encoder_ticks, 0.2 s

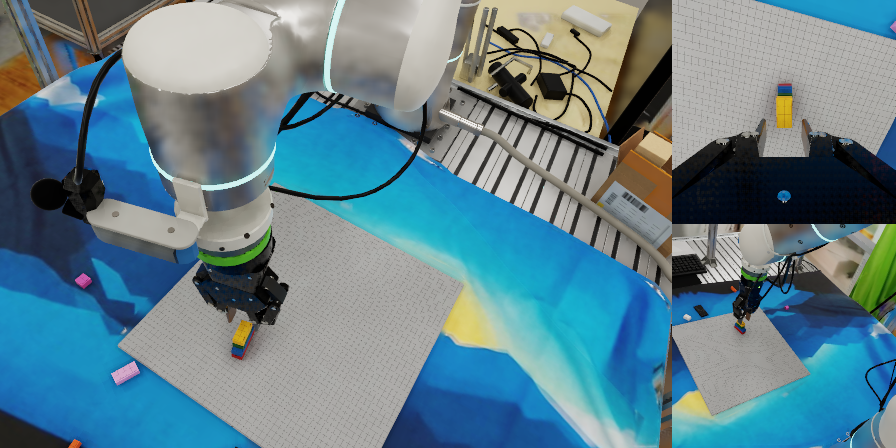R joints 9 -31 0 105 3 45 -5, 609 2 72, -1 0 -100, 20 -98 -1, 33. Camera 845 200 689, -57 -22 -79, -48 87 10
2152,1694,2052,3242,2080,2555,1986,33

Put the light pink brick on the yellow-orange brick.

2150,1707,2052,3238,2080,2544,1984,34
